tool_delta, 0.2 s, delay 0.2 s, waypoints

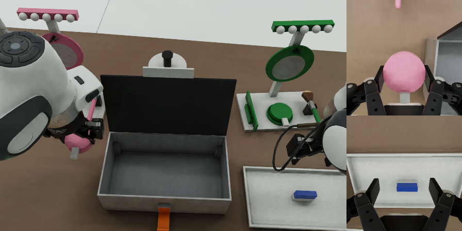R 335 629 328, -2 100 2, 100 2 -5, 78. L -215 599 368, -4 98 19, 100 4 -2, 64. Camera 733, 1 81 59, 100 -1 0

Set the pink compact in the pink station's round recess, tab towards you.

R449511523497501498499 L529453510495499502459
